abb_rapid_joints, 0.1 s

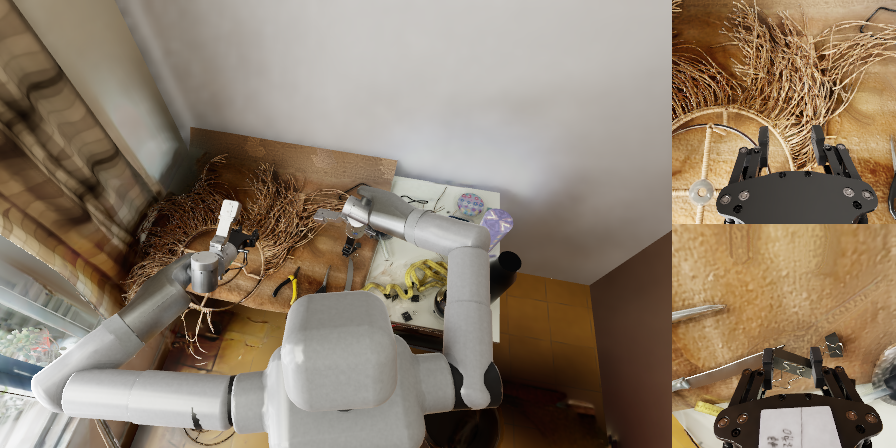R joints 89 14 -118 -66 82 56 17, 489 -60 51, 5 9 -99, 86 -51 0, 33. L joints -74 80 85 -126 -101 26 32, 470 239 238, 76 -21 -62, -27 -96 0, 39. Camera -94 18 1224, 50 -3 -86, -7 -100 0
T_ROB_R: MoveAbsJ [88.7,14.0,-117.9,-65.5,82.4,56.4,16.9], vmax, fine, tool0;
T_ROB_R: g_MoveTo 32.7;
T_ROB_L: MoveAbsJ [-73.6,79.7,85.1,-126.1,-100.7,26.1,31.9], vmax, fine, tool0;
T_ROB_L: g_MoveTo 39.1;

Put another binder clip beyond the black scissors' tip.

T_ROB_R: MoveAbsJ [87.7,7.1,-118.6,-57.5,81.7,56.3,19.9], vmax, fine, tool0;
T_ROB_R: g_MoveTo 0.0;
T_ROB_L: g_MoveTo 39.8;
